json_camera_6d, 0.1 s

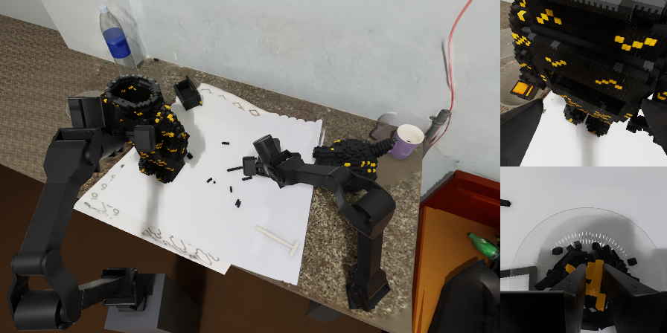R 64 -20 977, -8 -18 98, 99 -8 6, 11. L -325 -86 743, -2 -28 96, 100 0 3, 86. Camera 861, 1 -56 -83
{"right": {"position": [0.064, -0.020, 0.977], "rotation": [-0.071, -0.979, -0.190, 0.995, -0.084, 0.062], "gripper": 0.011}, "left": {"position": [-0.325, -0.086, 0.743], "rotation": [0.007, -0.959, -0.282, 1.000, 0.000, 0.025], "gripper": 0.086}}

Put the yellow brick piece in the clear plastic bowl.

{"right": {"position": [0.064, -0.019, 0.979], "rotation": [-0.074, -0.979, -0.188, 0.994, -0.086, 0.061], "gripper": 0.004}, "left": {"position": [-0.325, -0.086, 0.743], "rotation": [0.006, -0.959, -0.284, 1.000, -0.001, 0.025], "gripper": 0.086}}
